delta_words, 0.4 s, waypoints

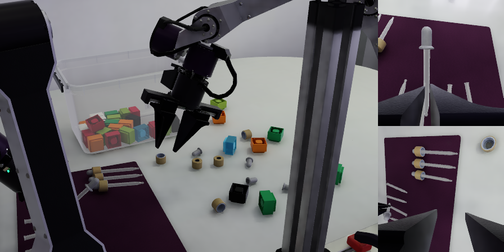R -39 418 742, -36 91 -18, 81 40 42, 34. L -209 462 609, 53 82 24, 43 -1 -90, 5. Camera 518, 0 46 89, 100 0 0

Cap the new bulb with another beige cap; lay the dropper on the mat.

R right 52 down 31 away 69 tipaway 8 tipright 17 open 1 L right 0 close 5
